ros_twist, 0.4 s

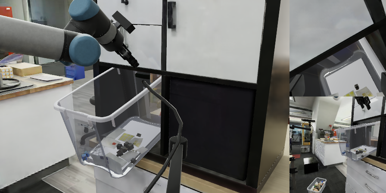R 692 -77 407, 80 8 -60, -24 -87 -44, 85. Camera -113 -741 570, 77 57 -28, 59 -80 0

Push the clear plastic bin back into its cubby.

twist: {linear: {x: -0.181, y: 0.101, z: -0.116}, angular: {x: 0.68, y: 0.24, z: -0.68}}
gripper: {position: 0.085}
